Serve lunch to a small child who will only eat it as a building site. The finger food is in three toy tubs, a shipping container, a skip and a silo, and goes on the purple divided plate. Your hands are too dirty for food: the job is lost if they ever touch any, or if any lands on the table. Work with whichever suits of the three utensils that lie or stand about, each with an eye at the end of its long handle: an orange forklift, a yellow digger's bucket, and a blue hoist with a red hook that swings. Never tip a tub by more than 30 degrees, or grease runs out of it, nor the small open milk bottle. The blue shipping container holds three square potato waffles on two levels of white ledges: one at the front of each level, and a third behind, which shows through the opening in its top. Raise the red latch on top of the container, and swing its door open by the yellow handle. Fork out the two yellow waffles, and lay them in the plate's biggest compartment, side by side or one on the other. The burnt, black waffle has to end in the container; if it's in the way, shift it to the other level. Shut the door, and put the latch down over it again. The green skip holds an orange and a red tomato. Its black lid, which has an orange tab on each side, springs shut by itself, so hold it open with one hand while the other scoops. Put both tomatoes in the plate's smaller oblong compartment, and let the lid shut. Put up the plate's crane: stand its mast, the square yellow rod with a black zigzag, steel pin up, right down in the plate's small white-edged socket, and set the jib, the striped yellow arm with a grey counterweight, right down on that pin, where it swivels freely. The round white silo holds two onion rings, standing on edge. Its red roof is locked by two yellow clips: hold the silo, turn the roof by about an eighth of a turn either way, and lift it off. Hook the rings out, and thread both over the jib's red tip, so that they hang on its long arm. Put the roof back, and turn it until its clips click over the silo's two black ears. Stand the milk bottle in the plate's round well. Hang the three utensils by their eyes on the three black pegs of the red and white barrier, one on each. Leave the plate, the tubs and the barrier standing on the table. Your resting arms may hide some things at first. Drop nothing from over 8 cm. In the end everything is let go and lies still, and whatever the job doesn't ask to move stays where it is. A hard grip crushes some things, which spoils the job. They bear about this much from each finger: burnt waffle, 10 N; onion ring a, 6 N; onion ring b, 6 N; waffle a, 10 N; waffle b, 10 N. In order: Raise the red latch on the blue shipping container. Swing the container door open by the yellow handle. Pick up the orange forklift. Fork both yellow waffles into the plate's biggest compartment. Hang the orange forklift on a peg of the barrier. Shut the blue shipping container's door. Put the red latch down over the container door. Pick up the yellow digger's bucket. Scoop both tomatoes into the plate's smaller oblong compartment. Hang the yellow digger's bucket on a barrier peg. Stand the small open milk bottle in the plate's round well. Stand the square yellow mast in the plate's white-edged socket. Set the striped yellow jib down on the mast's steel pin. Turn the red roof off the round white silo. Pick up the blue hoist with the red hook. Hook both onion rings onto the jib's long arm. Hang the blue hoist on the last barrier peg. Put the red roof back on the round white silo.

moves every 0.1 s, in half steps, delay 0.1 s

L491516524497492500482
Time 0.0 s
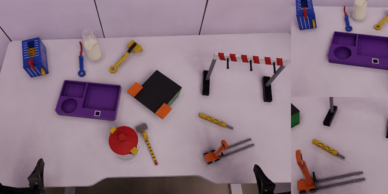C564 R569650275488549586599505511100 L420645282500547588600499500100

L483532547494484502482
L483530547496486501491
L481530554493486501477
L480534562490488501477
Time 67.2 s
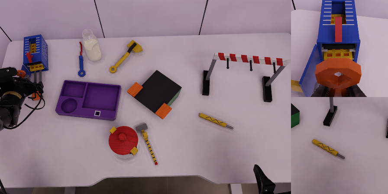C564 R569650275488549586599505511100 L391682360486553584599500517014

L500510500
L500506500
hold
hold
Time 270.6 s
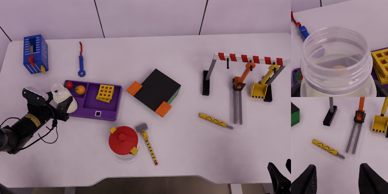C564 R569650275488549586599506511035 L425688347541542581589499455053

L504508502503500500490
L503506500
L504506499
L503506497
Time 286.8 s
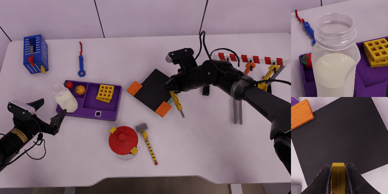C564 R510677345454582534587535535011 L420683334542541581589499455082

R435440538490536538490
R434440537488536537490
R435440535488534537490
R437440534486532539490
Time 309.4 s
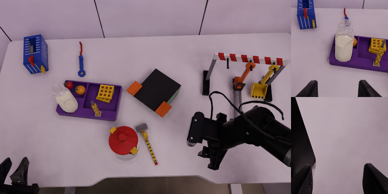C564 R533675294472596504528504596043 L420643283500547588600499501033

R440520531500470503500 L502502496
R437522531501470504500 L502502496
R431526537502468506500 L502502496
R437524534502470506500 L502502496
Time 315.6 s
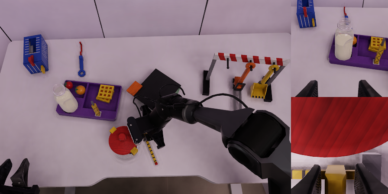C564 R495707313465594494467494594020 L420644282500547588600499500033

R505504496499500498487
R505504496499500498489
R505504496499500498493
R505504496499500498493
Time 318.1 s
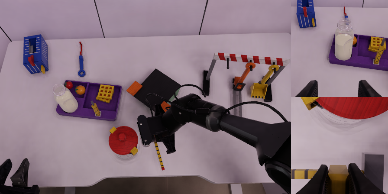C564 R506688305463593500485494599016 L420644282500547588600499500033

R569450522508548512490
R567470537508548509490
R566492551505548506490
R566504560505548503490
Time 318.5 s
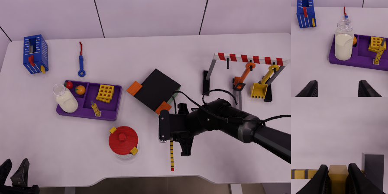C564 R519686307463592511515494599016 L420644282500547588600499500033

R541500549505534503490
R535506552506530500490
R537516558504530499490
R540524558502530499490
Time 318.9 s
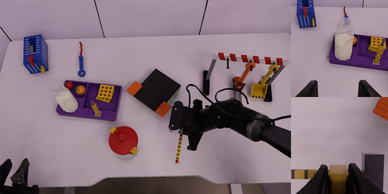C564 R526689313466593517532494595016 L420644282500547588600499500033

R544532560502532499490
R547534563500532497490
R544532562502532499490
R537540558503528497490
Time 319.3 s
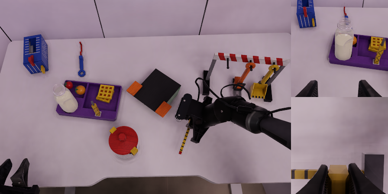C564 R533697319472594519547497588016 L420644282500547588600499500033

R533544556504524499490
R520544544506516500490
R509540532506508500490
R500528524507504502490
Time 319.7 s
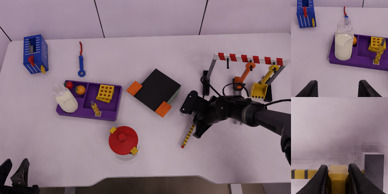C564 R537705323475595520554496584016 L420644282500547588600499500033

R497518521507502502490
R499508520507502502490
R501506513
R501504510501502502531
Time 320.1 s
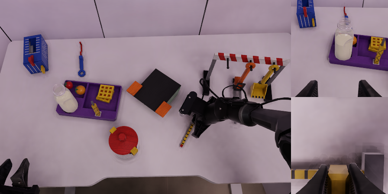C564 R536706324474594523554494584016 L420644282500547588600499500033

R502504509500502500531
R501502510501502502522
R501496513
R501496513
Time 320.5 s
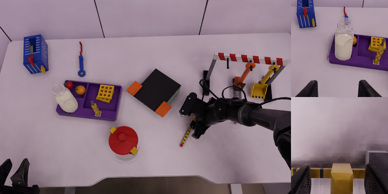C564 R536708324474594522554495584046 L420644282500547588600499500033

R501496513
R501496513
R508470506
R514444498
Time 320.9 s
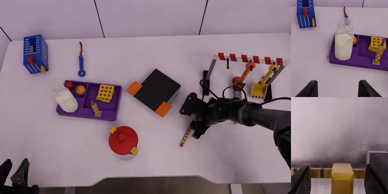C564 R537707324474594522554495584046 L420644282500547588600499500033

R519424491
R522416483
R515442487
R509468495
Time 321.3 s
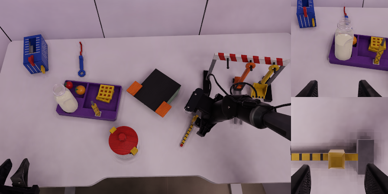C564 R540697321474594522555496583046 L420644282500547588600499500033

R503484503
R501486504
R500486506
R500486506
R500486506
R500486506
R500486506
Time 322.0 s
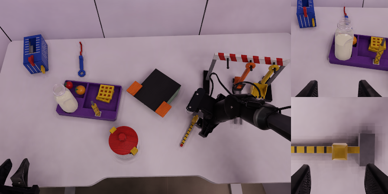C564 R540696321474594522555496583046 L420644282500547588600499500033

R500486506
R500488506
R500492506
R500494506
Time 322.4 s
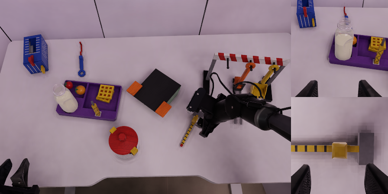C564 R540695321474594522555495583046 L420644282500547588600499500033

R500496506
R498496504
R498496504
R498498504
R498498504
R498498504
R498498504
R498498504
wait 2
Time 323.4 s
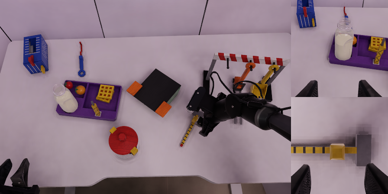C564 R540695322474594523555495583046 L420644282500547588600499500033

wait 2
R513482478497508500500 L510502505499510498500
R527466458494516502500 L521508508497520497500
R530464452493518504500 L522508510495520497500
R535466443493520504500 L525512513492522497500
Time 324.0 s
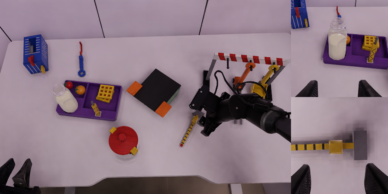C564 R542689319474593525560496580046 L423645282508548587600498492033

R537464436494524505500 L527512516492522497500
R540458433495526507500 L530514519490526498500
R532472448495520504500 L523510517493518498500
R532472448498520504500 L526512517492518499505
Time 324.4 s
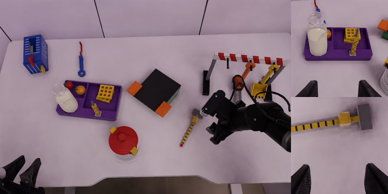C564 R548681309474592528571499571046 L428647284522553582597495477034

R535466443502522506500 L530514519489518502505
R540458436504526507500 L537516521486522502500
R530474450501520504500 L529512517490516501500
R529474451504522507500 L534514521487516503500
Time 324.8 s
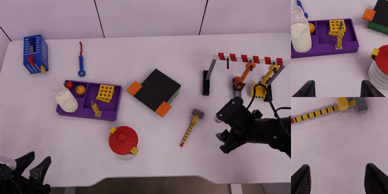C564 R552674302474590534578499562046 L433649286530558576594494468038

R533468447511524509500 L542518524483518507500
R535466446511524509500 L545518524483520507500
R535468446514526509500 L559520528479520510506
R535468446518526511500 L570520532478520511506
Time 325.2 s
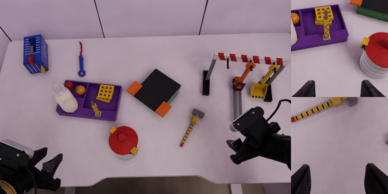C564 R557666293474584547587499549046 L442655289535571562590494457042

R527474455516522510500 L560514529482514510500
R524480460515520508500 L562512534486508512500
R524480463516520510500 L565516538488506513500
R524480463518520511500 L577520539486506515500
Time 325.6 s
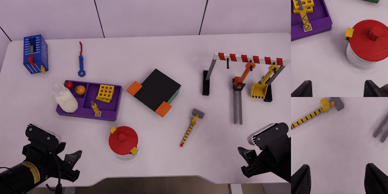C564 R561661288476577559592499539046 L450658293532579552588496453043

R514490474511512506500 L555510529492504509500
R513492475511512506500 L556510528495502507500
R514488474514516509500 L563516533495502507500
R519482470518518511500 L577520539494502508500
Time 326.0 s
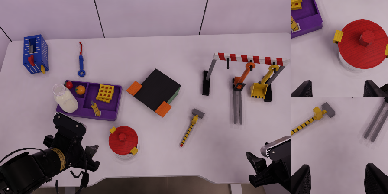C564 R564657283478569569595499532046 L459662298527585546587498451043

R513492478511512509500 L558512529
R513492478512514508500 L559512528500500503500
R516486476516516510500 L566518530501498504500
R519482473519518510500 L580522536501498504500
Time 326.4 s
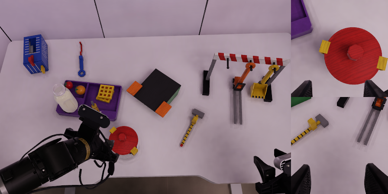C564 R566653279482559578598502522046 L471668303521588542588502452043

R510490481512512508500 L559514528
R512490484511512506500 L561514527
R514484482512514508500 L568516529
R516480478515516508500 L580522534503500500500
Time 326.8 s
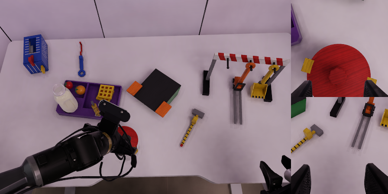C564 R568652276484553583599505516046 L478671306520589542588503453043

R512484487511512506500 L586526534
R506492495505506503500 L587526533503500497500
L586526531505502496500
L586526528506502495500
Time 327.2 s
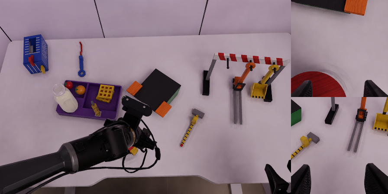C564 R569650274487550586599507511046 L491676311519589542588503454043

L586528528506504495500
L589528529506504495500
L562518520506504495500
L563518517506504495500
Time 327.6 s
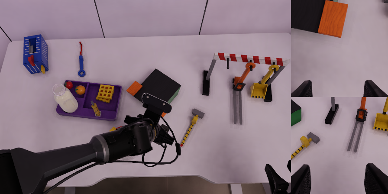C564 R569650274487550586599507511046 L503682316520588543588503453043

L571520520506504495500
L585526524506506492500
L589528523506506492500
L585528521506506492500
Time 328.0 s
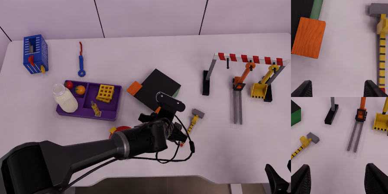C564 R569650274487550586599507511046 L514687319523586545587502452043

L577524518506506492500
L564518516506506492500
L555514511506506492500
L548510509505504493500
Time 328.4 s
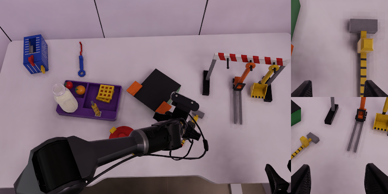C564 R569650274487550586599507511046 L523692322526585546587500450043

L543506507506504495500
L537504505505504496500
L532502504505504496500
L530502503503504495500
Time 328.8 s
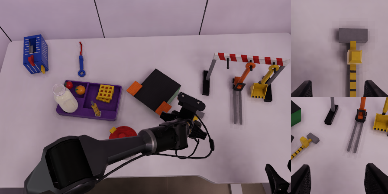C564 R569650274487549586599507511046 L528694324528584547586500449043

L528502502503504495500
L528502502503504495500
L527500503505504496500
L523498501
